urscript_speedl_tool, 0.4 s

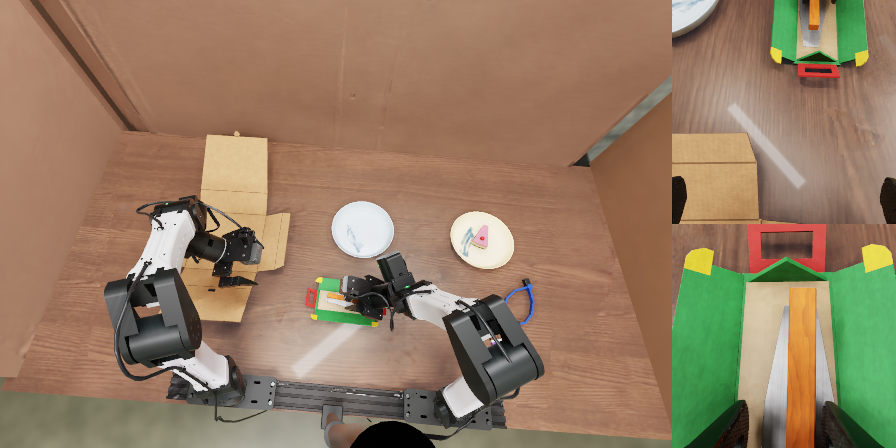R 57 907 214, -68 73 7, 12 1 99, 35. L -179 790 275, 68 73 -6, -9 0 -100, 91. Camera 932, 2 90 44, 100 -2 0

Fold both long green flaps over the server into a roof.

speedl(in_tool([0.010, 0.000, -0.012, 0.00, 0.00, 0.00]), a=5) # right
rq_move(162) # right
speedl(in_tool([0.000, 0.000, 0.000, 0.00, 0.00, 0.00]), a=5) # left
rq_move(6) # left
